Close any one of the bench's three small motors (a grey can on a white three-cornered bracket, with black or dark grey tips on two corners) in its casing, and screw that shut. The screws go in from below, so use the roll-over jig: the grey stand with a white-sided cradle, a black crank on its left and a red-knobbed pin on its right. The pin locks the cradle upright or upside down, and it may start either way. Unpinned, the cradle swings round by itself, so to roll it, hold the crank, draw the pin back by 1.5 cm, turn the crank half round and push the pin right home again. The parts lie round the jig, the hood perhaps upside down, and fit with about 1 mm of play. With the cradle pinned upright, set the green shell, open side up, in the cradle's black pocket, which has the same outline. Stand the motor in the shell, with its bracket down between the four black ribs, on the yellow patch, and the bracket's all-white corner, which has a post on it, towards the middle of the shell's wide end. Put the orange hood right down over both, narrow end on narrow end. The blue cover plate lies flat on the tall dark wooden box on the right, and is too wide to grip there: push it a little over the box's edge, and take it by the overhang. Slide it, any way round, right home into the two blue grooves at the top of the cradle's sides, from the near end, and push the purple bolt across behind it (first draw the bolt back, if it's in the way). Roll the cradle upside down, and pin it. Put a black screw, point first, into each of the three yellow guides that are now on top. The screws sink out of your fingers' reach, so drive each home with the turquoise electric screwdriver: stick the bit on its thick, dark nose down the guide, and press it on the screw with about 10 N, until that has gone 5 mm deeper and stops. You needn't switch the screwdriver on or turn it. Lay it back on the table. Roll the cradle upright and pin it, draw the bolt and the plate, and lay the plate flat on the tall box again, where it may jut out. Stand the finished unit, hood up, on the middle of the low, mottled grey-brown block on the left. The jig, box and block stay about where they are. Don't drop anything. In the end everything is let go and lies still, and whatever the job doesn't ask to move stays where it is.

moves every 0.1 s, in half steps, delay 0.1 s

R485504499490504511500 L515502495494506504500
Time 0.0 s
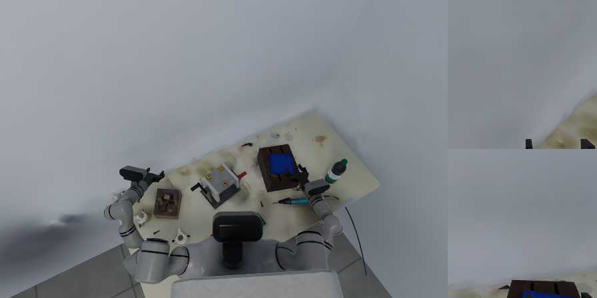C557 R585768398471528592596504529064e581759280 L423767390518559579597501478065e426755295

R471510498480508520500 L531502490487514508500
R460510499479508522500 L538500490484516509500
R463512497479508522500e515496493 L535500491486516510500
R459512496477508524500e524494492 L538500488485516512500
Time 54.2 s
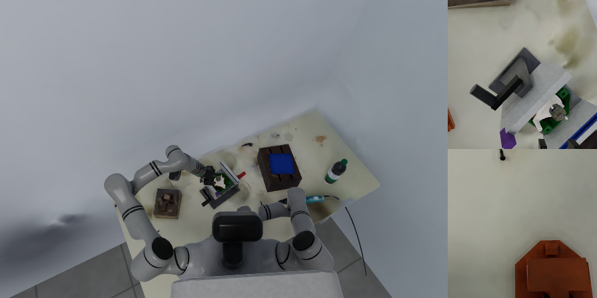C557 R505814324480598499499500600022e573737339 L491767381540590518520473594030e416699336

L483488475508534507492
L484486473508536507494
R501472504500502500490 L485488478508530507490
R501442509500504500490e496468524 L488490481506524506493
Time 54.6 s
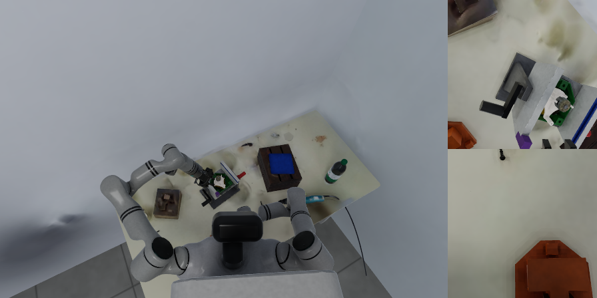C557 R506812324480598499499501600022e572735340 L488764375539591513545469584020e414698335

R500428513501504503490e495464526 L489490483504522506500
R505432523502508501490 L489488483504522506495
R506434532502512501490 L489488483507524505495
R505436534502512501490 L489490483507524505500
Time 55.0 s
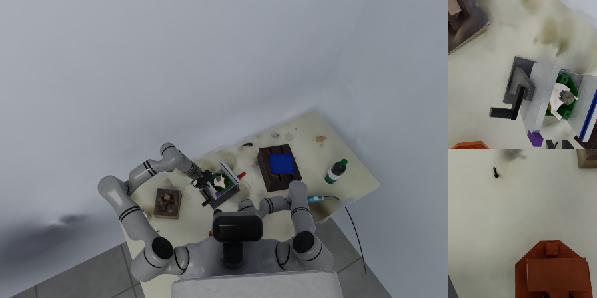C557 R506796329479598501507501600022e571728345 L486761371537592510562467572012e413696334

R506436532502512501490 L487490483504522506500
R507436534502514501490 L490490481506524506500
R507436534502514501490 L492488482507524505500
R508436537502514501490 L489490483505524504500
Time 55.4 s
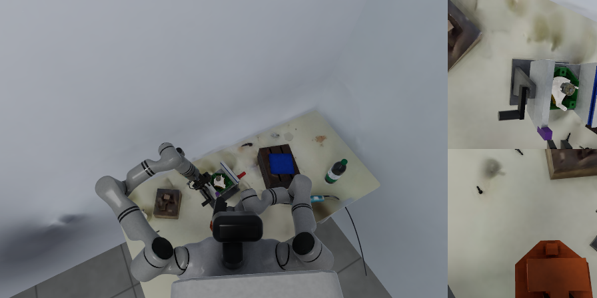C557 R507785335479598503516500599022e571721348 L484759368535593508573467560012e412695334

R507438539502516501490 L487490483506524506500e500502500
R509438539502516501490 L489490483506522506500
R511440542500516500490 L492492482504524506500
R512440545500520500490e506464508 L490492481504524506500
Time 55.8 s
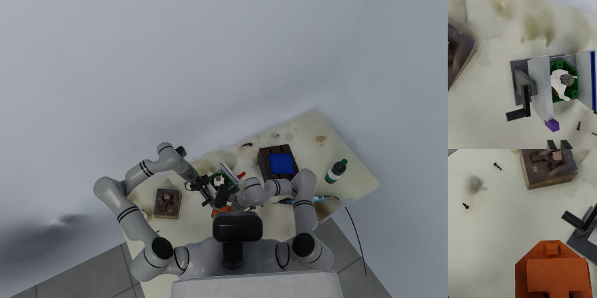C557 R509772342479598506527500596022e572713351 L482757364533594506584468544012e412694333

R512442545502520501490 L489488483507524505500
R514444545502520501490 L489488483507524505495
R517444548502524501490 L488488481506524506495
R516450546502524501490 L490490481504524506500
